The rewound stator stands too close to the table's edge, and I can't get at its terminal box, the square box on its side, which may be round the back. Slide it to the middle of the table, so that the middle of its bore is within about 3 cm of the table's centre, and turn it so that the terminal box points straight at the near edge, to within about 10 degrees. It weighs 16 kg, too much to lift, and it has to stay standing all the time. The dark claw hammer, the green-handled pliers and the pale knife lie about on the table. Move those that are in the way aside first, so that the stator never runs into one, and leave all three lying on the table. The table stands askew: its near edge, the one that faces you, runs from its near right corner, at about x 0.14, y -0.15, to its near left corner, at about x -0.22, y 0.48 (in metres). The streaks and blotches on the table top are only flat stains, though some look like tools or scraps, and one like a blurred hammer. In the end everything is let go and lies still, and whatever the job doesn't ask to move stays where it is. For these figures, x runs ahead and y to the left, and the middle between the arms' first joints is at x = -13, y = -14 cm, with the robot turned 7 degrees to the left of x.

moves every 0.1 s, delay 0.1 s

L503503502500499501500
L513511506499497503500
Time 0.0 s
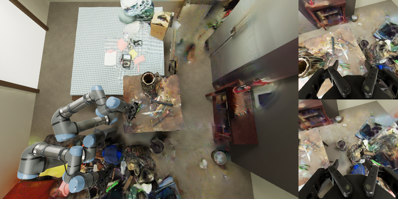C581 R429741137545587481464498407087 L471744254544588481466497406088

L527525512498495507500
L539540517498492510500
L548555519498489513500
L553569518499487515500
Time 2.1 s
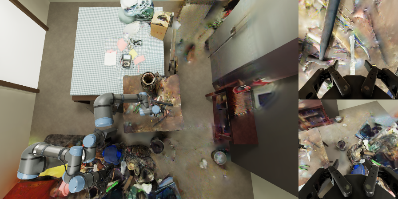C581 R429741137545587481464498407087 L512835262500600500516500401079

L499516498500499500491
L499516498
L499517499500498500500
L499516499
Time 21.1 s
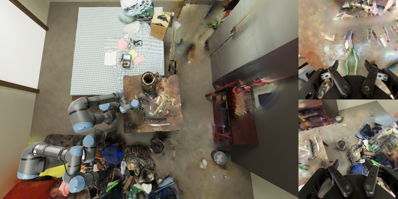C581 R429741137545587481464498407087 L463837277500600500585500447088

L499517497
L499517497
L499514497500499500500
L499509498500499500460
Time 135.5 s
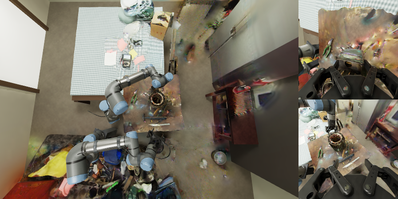C581 R517743216530578554587500451087 L513808325465593489589537525084

L493500500
L493499500500498501500
L493499500500498501500
L493499500
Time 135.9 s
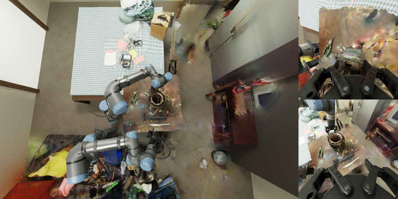C581 R517743216530578554587500451087 L512808325465593489589537528084

L495500500
L495500500500498501500
L495500500
L494500500
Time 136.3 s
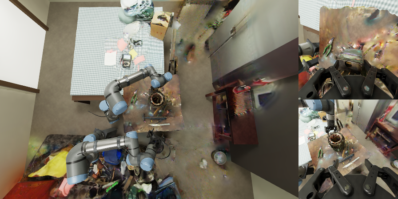C581 R517743216530578554587500451087 L511808325465593488588537529084

L494499500499499500500
L494499500499498500500
L495499500
L495499500
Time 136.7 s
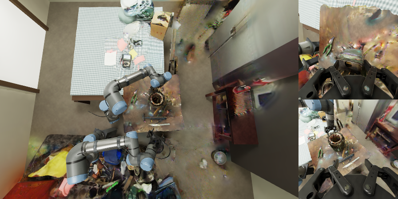C581 R517743216530578554587500451087 L510808325466593487588537531084

L494499500500498501500
L494500500
L494500500
L494500500500499501500
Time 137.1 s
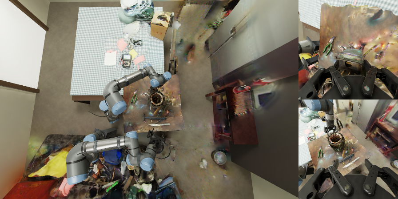C581 R517743216530578554587500451087 L510808325466593487587537533084

L494499500
L500500500500500500500
L500500500
L507499502
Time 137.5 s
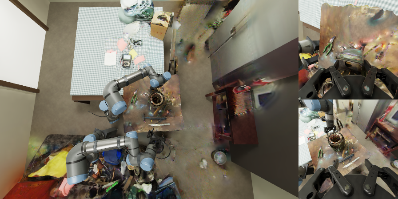C581 R517743216530578554587500451087 L509808325466593486587537533084

L506500501
L504500500
hold
hold
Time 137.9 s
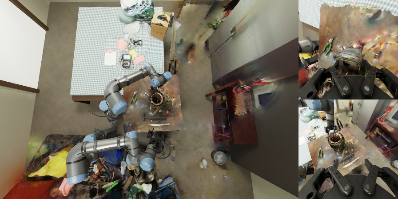C581 R517743216530578554587500451087 L511808325466593486587537533084

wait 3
L496499500
L493498500500501501500
L493498500
L496498501
L497499501
L498499501
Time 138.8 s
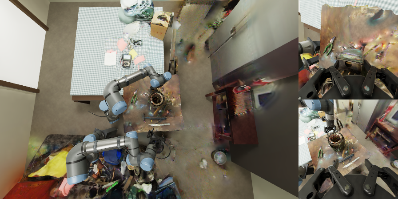C581 R517743216530578554587500451087 L509808325465593487587538532084

L497499501
L496499501500498500500
L495499501
L494499501
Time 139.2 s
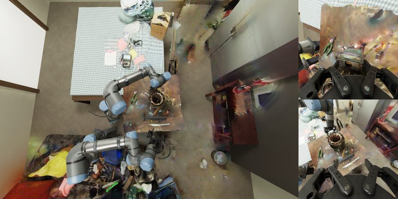C581 R517743216530578554587500451087 L509808325465593486587537533084

L494499501500498501500
L493499500
L493499500500497501500
L493499500
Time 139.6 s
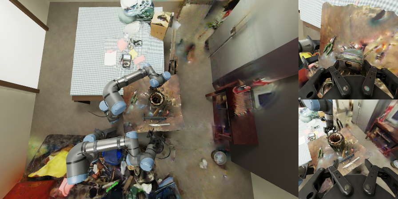C581 R517743216530578554587500451087 L508808325466593486586537535084

L494500500500497501500
L494500500
L494500500500497501500
L493499500
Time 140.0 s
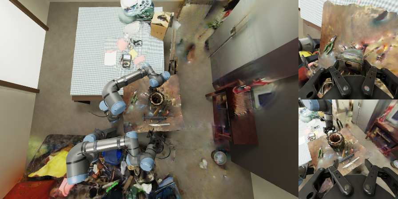C581 R517743216530578554587500451087 L507808325466593485585537537084

L493499499500498500500
L493499499500498500500
L494500499
L494500499499498501500
